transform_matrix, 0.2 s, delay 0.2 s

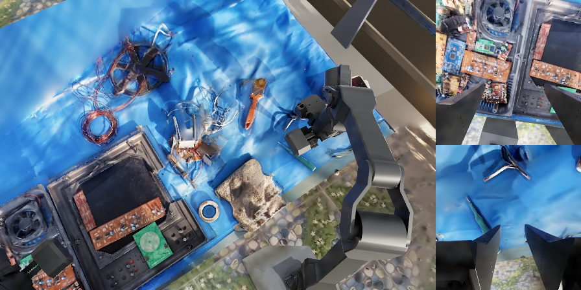R 308 -450 59, 4 -7 -100, -1 -100 7, 33. L 296 262 155, 23 2 -97, 27 -96 4, 86. Camera 181 -87 777, 30 -15 -94, -45 -89 0
right matrix: 0.999 -0.010 0.044 0.308 -0.007 -0.997 -0.073 -0.450 0.044 0.073 -0.996 0.059; gripper: 0.033
left matrix: 0.934 0.274 0.229 0.296 0.276 -0.961 0.025 0.262 0.227 0.040 -0.973 0.155; gripper: 0.086

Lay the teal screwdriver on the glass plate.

right matrix: 0.959 0.281 0.040 0.285 0.281 -0.960 -0.003 -0.419 0.038 0.014 -0.999 0.052; gripper: 0.034
left matrix: 0.934 0.274 0.228 0.296 0.276 -0.961 0.024 0.262 0.226 0.041 -0.973 0.155
